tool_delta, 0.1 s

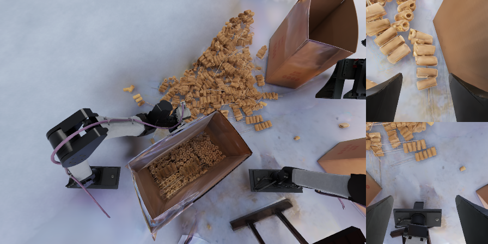R 467 414 213, -1 89 46, 100 2 -2, 87. L -5 741 196, 79 60 10, 26 -17 -95, 64. Camera 830, -1 96 28, 100 1 0

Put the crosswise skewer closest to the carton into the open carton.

R500500500500500500501 L479499518504494493499
